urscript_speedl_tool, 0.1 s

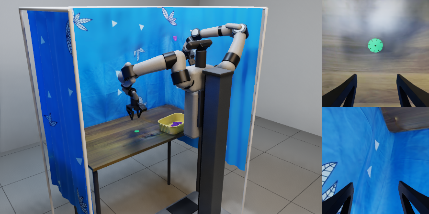R 174 387 2001, 0 78 63, -92 24 -30, 59. L -173 721 1769, 0 100 0, -76 0 -65, 53. Camera 824, 0 34 94, 100 0 0

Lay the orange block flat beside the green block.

speedl(in_tool([0.000, 0.000, 0.000, 0.00, 0.00, 0.00]), a=5) # right
rq_move(85) # right
speedl(in_tool([0.002, -0.059, 0.001, 0.03, -0.01, 0.00]), a=5) # left
rq_move(101) # left
